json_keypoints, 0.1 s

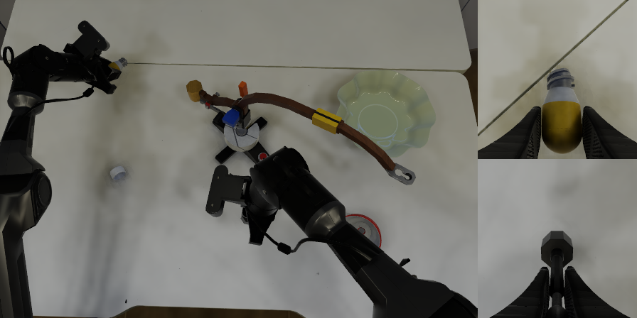R 305 -28 136, 4 13 -99, 100 -9 2, 9. L 632 328 60, 53 -31 -79, -63 -77 -13, 28. Camera 106 -16 863, 38 3 -93, 9 -100 0
{"right": {"points": [300.4, -42.9, 255.1, 290.5, -26.5, 135.7, 318.8, -29.1, 136.4]}, "left": {"points": [567.9, 364.9, 154.7, 617.0, 309.8, 57.1, 647.1, 346.5, 63.2]}}

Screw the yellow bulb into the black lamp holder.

{"right": {"points": [284.8, -66.5, 289.4, 276.2, -34.6, 173.6, 296.2, -35.0, 173.8]}, "left": {"points": [550.6, 362.0, 194.7, 613.4, 325.9, 96.5, 634.7, 363.0, 106.3]}}
